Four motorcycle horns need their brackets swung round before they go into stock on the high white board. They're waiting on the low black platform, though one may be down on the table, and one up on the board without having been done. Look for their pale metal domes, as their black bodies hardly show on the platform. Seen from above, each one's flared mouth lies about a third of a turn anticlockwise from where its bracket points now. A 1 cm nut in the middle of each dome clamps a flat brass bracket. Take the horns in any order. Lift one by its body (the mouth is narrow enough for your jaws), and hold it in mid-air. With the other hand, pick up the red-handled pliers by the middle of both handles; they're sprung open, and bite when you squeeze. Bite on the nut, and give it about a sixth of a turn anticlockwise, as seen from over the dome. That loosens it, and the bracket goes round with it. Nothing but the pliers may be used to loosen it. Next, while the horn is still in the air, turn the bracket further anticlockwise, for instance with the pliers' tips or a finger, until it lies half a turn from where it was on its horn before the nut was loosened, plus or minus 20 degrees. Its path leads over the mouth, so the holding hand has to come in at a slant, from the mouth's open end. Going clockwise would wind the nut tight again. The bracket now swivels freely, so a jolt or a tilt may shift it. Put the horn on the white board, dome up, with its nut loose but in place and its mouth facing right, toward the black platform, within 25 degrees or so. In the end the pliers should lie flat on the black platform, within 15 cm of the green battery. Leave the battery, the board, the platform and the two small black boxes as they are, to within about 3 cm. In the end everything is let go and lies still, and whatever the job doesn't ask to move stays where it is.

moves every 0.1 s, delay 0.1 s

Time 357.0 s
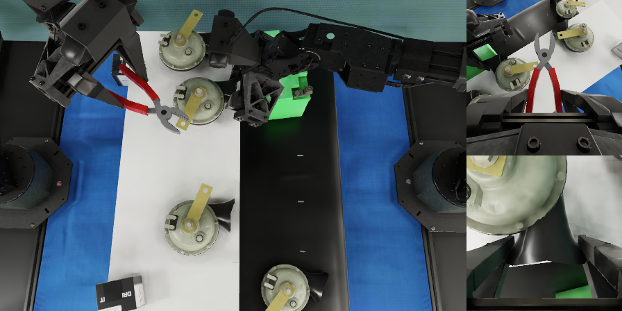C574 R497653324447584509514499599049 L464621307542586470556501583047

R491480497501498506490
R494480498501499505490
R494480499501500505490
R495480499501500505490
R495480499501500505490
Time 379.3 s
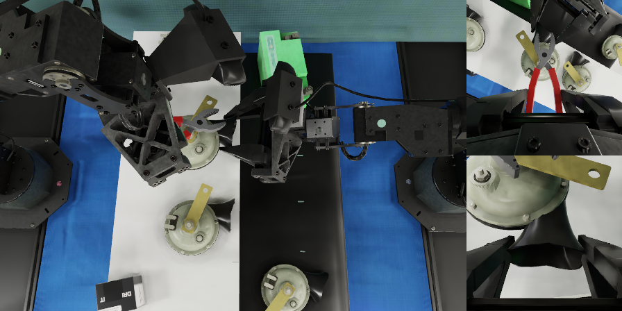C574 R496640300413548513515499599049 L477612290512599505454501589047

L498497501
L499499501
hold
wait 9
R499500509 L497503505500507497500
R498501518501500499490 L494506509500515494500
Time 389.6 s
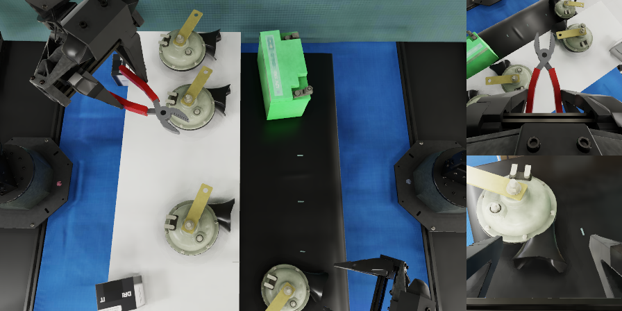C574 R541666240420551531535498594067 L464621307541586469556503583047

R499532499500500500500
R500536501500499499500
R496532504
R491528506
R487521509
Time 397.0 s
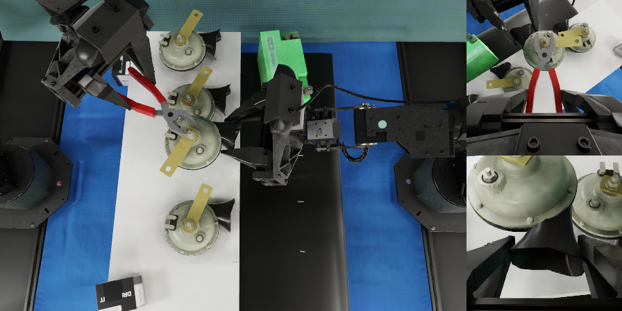C574 R496640299413548512513499599048 L467624307541585468558503581047

L506508496500504500500
L505506497
L502507497
L502508497
L501506497
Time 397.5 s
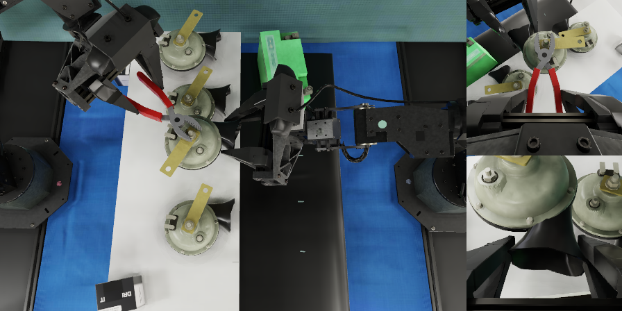C574 R496640299413548512513499599048 L469626307540585467560502580047

L500503497
L500502497
L500502498
L500501497
L500500497
L500501498
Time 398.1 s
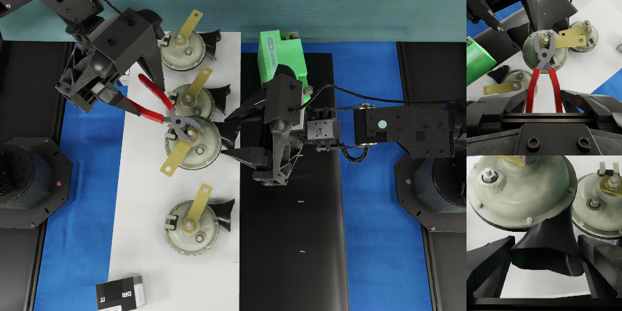C574 R496640299413548512513499599048 L469627306540585467561503579047

hold
hold
hold
hold
L500500500500500500460
L500499500500500500460
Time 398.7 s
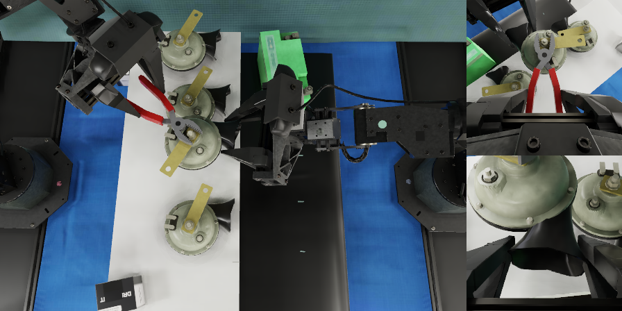C574 R496640299413548512513499599048 L469627306540585466561503579032

L500499499500499500465
L500500498500498500472
L499499497500495500473
L498499496500492500473
L496499492501486500490
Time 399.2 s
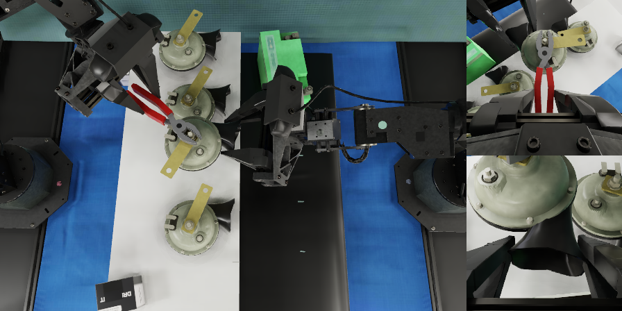C574 R496640299413548512513499599048 L468627305541586468558503581029

L494500490501480500490
L494500488501478500490
L495500487501478499490
L497499487501478499490
L497499487501478499490
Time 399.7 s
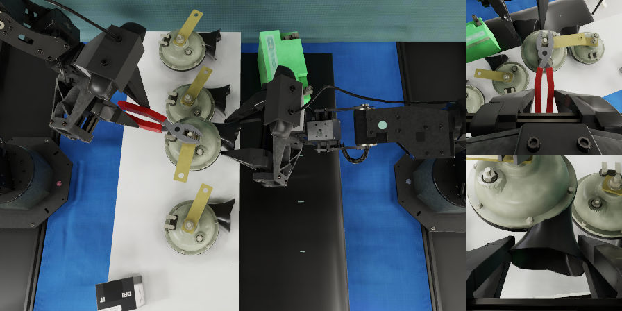C574 R496640299413548512513499599048 L466627300548586483528503596028

L499500487502478499490
L500499487502478499490
L502500487502479500490
L503500487503479500490
L503499493503487499490
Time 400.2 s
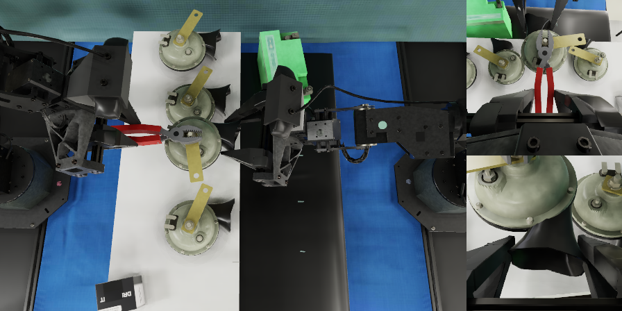C574 R496640299413548512513499599048 L465627294551586501492504600028

L504499494503489499490
L504500495502488500490
L505499494503487500490
L504499496503492500490
L505499497503493500490
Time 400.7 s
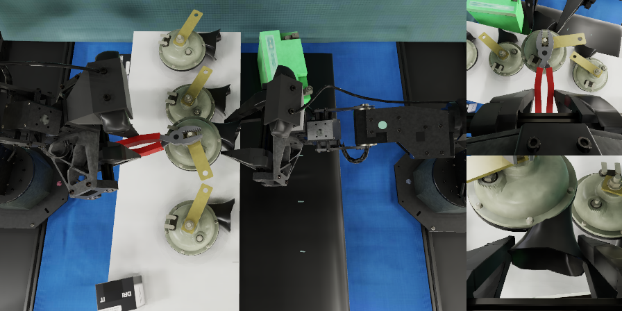C574 R496640299413548512513499599048 L466627290550586511475502597028

L505498496502491500490
L506499495502489500490
L506498495502490500490
L505498498502494500490
L504498500502497499490
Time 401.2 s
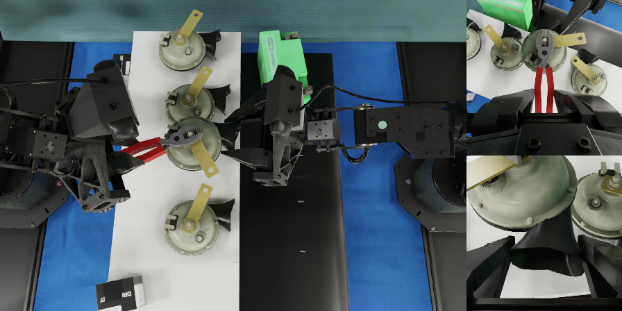C574 R496640299413548512513499599048 L467628288547586518462502592028

L503498501
L504498502
L504498502
L504498502
L503497502
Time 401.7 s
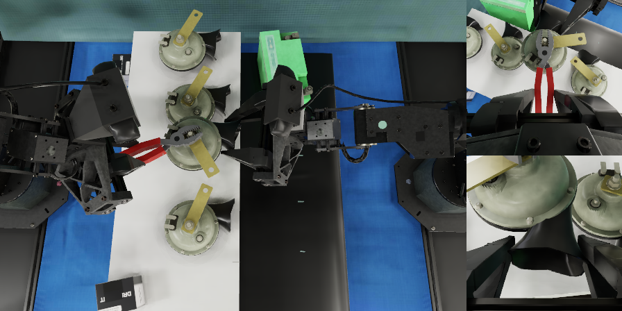C574 R496640299413549512513499599048 L467628288547586519461501592028

L503498501
L503498501
L503498501
L503498501
L503497501
L503497501
L503498501
L503498501
L503498501
L503498501
L503498501501500499517
L502497501501500499517
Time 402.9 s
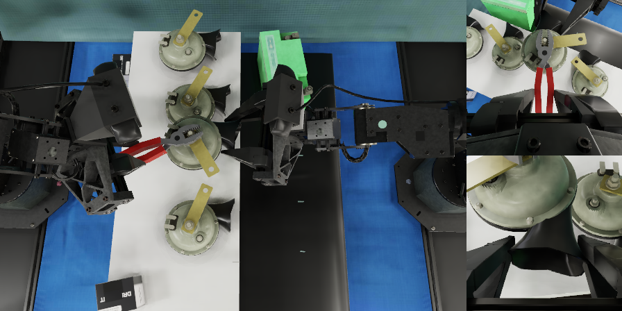C574 R496640299413549512513499599048 L467628288547586519461501592031

L502497500500500499513
L499498501
hold
hold
hold
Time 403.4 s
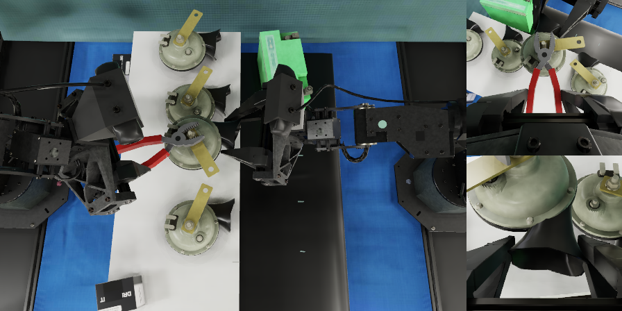C574 R496640299413548512513499599048 L468627288548586520461501592047

L499489497499500503500
L499477495498500505500
L499477487495501511500
L499483481493501516500
L499487476492500519500
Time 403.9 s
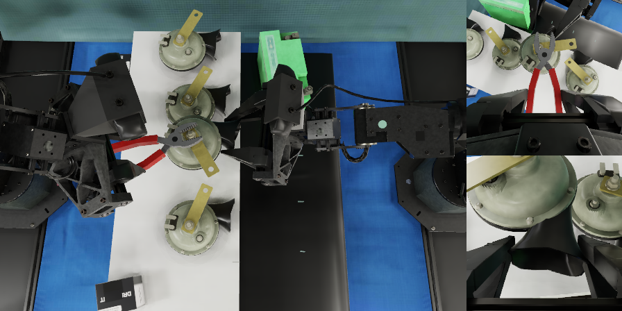C574 R496640299413548512513499599048 L468620284537592515461501592047

L499488475491500521500
L499487475491501521500
L498488475491501521500
L498501483493501515500
L498515490495500509500
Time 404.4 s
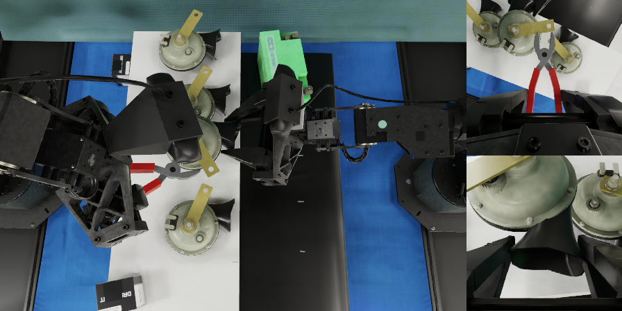C574 R496640299413548512513499599048 L468616274509600503463501593047

L502513497497499504500
L505509501499498503500
L511505505
L517501508
L518499513
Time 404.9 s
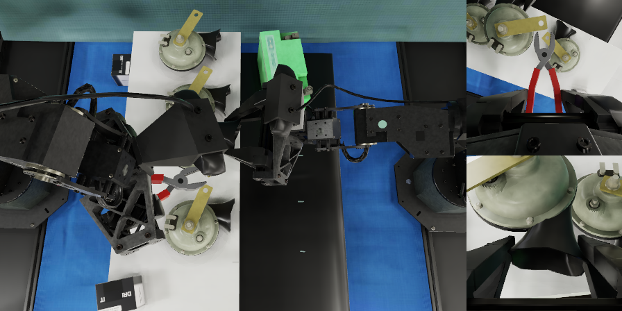C574 R496640299413548512513499599048 L472620273505600501462501593047

L517499516
L514498520
L512498521
L508498523
L505498525
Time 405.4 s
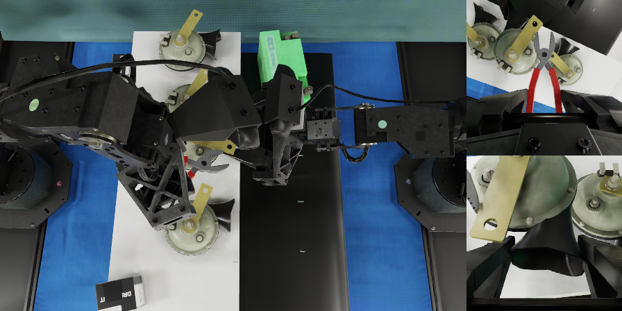C574 R496640299413548512513499599048 L479620281505600501462501593047

L500498525
L497498525
L494498521
L491498518
L490497512
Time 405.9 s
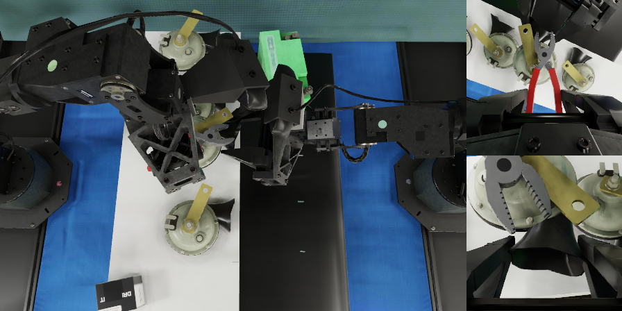C574 R496640299413548512513499599048 L480621290504600501462500592047

L489495509
L491495504
L492495503
L491489499501500495500
L490482497502500492500
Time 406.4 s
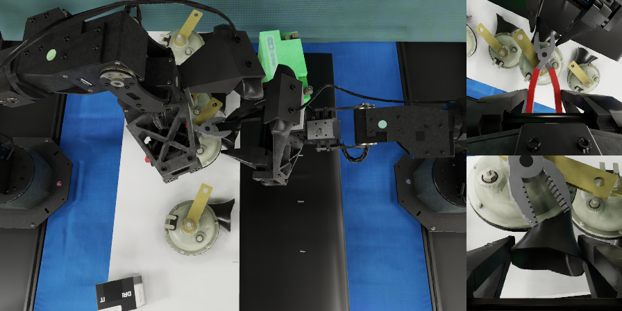C574 R496640299413548512513499599048 L479621292505600502462500592047

L489477495503500490500
L488477492503500490500
L490484493502500494500
L492491496501500497500
L494496499
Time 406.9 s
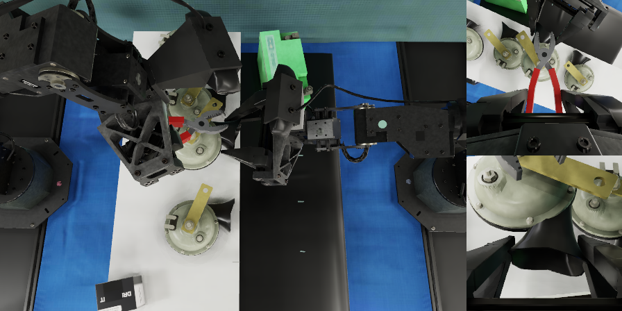C574 R496640299413548512513499599048 L477614291515599505462501593047

L494496500
L494495499
L494495499
L495497499
L497500499
